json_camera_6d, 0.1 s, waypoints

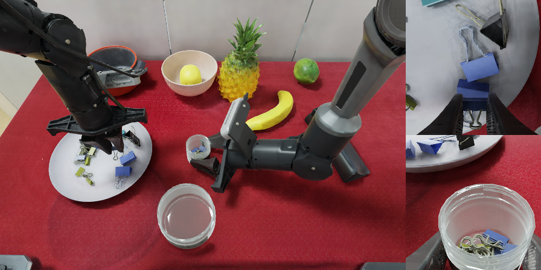R -4 39 507, -84 1 55, 35 -75 56, 51. L -173 22 452, 7 62 79, 99 -14 2, 16. Camera 458, -1 -59 -81
{"right": {"position": [-0.004, 0.039, 0.507], "rotation": [-0.416, -0.659, -0.627, 0.353, -0.752, 0.556], "gripper": 0.051}, "left": {"position": [-0.173, 0.022, 0.452], "rotation": [-0.116, -0.777, 0.619, 0.991, -0.136, 0.015], "gripper": 0.016}}

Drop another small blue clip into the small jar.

{"right": {"position": [-0.004, 0.039, 0.507], "rotation": [-0.416, -0.657, -0.628, 0.361, -0.754, 0.549], "gripper": 0.046}, "left": {"position": [-0.131, 0.004, 0.443], "rotation": [-0.234, -0.750, 0.619, 0.959, -0.282, 0.022], "gripper": 0.009}}
